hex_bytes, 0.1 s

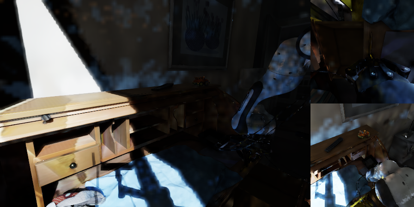R 505 515 748, 1 100 0, -65 0 76, 6. Camera 722, 0 22 98, 100 1 0

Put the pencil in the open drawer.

8177EC7F3802818802FFF
